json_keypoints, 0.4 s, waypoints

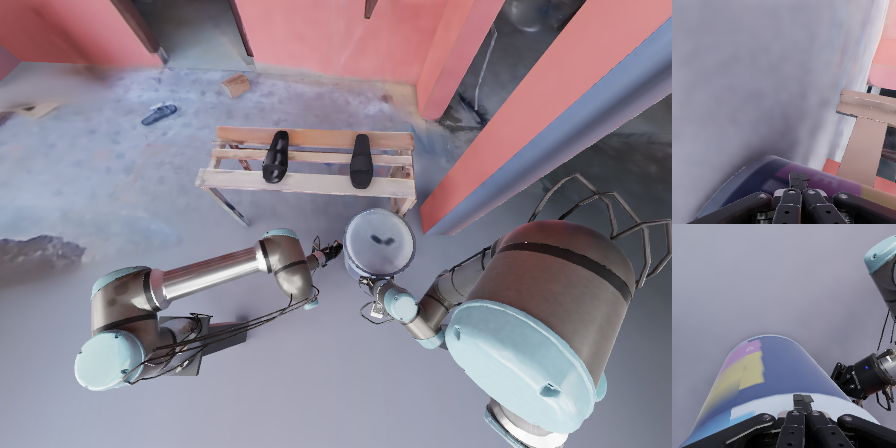R 220 -127 307, 33 12 -94, 25 94 21, 1. L 443 -35 50, 53 -72 -45, 47 -20 86, 0. Camera 104 4 1178, 38 1 -92, 1 -100 -1
{"right": {"points": [180.3, -141.9, 419.2, 217.6, -137.2, 304.8, 222.7, -117.7, 309.1]}, "left": {"points": [379.6, 50.8, 104.7, 447.7, -37.1, 58.7, 438.3, -33.2, 41.5]}}

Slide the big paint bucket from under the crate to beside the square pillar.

{"right": {"points": [176.8, -140.2, 421.0, 215.1, -135.2, 306.9, 220.2, -116.3, 311.2]}, "left": {"points": [381.3, 54.0, 104.9, 449.4, -34.2, 59.2, 440.0, -30.2, 41.9]}}
